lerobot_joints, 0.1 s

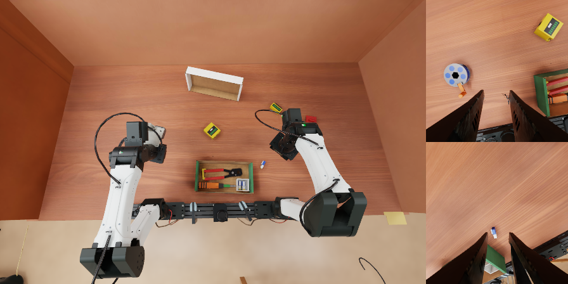R joints 0 83 58 -64 2 42, 237 -255 100, 1 -4 -100, -68 -74 2, 35. L joints 0 64 53 -60 5 15, 234 240 150, 33 -8 -94, -25 -97 -1, 41. Camera 39 25 878, 30 0 -95, -1 -100 0
{"right_j1.pos": 0.5, "right_j2.pos": 82.5, "right_j3.pos": 57.7, "right_j4.pos": -64.2, "right_j5.pos": 2.3, "right_j6.pos": 42.4, "right_grip.pos": 37, "left_j1.pos": 0.1, "left_j2.pos": 63.6, "left_j3.pos": 52.9, "left_j4.pos": -60.0, "left_j5.pos": 4.9, "left_j6.pos": 15.0, "left_grip.pos": 44}

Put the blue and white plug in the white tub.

{"right_j1.pos": 6.4, "right_j2.pos": 78.7, "right_j3.pos": 53.4, "right_j4.pos": -63.8, "right_j5.pos": -0.3, "right_j6.pos": 40.7, "right_grip.pos": 39, "left_j1.pos": 0.1, "left_j2.pos": 63.6, "left_j3.pos": 52.9, "left_j4.pos": -60.0, "left_j5.pos": 4.9, "left_j6.pos": 15.0, "left_grip.pos": 43}
